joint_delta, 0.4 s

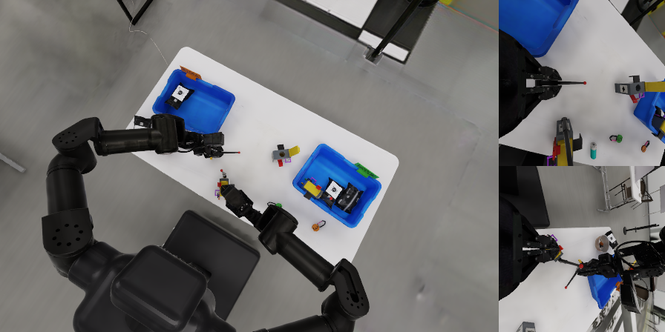R joints 113 -132 -81 -124 -60 29 -4, 312 54 120, 15 69 -70, 98 -22 0, 0. L joints -57 54 -77 -103 52 51 -15, 442 170 46, 22 -36 -91, -85 -53 0, 13. Camera 292 -82 1152, 15 9 -98, 52 -85 0

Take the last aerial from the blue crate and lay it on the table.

L506488489522482485495487
